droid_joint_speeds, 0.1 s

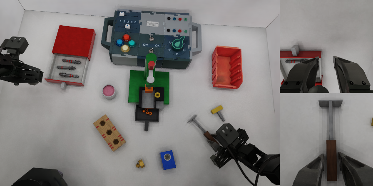R joints -18 22 70 -60 -33 -3, 229 -260 16, 37 39 -84, 72 -69 0, 23. L joints 19 18 25 -5 40 25, 378 420 84, 14 -1 -99, 4 100 0, 30. Camera 154 16 774, 29 1 -96, 9 -100 1

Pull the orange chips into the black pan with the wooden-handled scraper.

[0.00, 0.00, 0.00, 0.00, 0.00, 0.00, 0.10, 0.00, 0.00, 0.00, 0.00, 0.00, 0.00, 0.55]
